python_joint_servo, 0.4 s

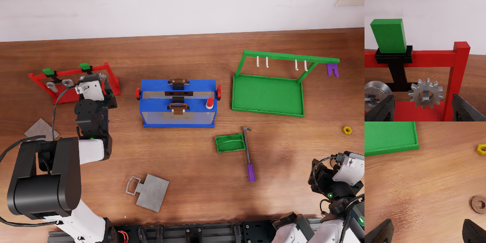R joints -65 38 21 -33 -37 -33, 176 -384 122, 75 -21 -63, -29 -96 -4, 57. L joints 2 110 37 63 -5 -1, 473 289 122, 97 13 -18, 14 -99 0, 50. Camera 72 27 797, 35 -1 -94, -4 -100 0
right.servo_j([-1.126, 0.669, 0.369, -0.580, -0.637, -0.570])
right.gripper.move(0.057)
left.servo_j([0.030, 1.916, 0.638, 1.097, -0.080, -0.009])
left.gripper.move(0.050)

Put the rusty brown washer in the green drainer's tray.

right.servo_j([-1.210, 0.927, 0.495, -0.565, -0.493, -0.641])
left.servo_j([0.061, 1.640, 0.403, 1.024, 0.045, 0.021])
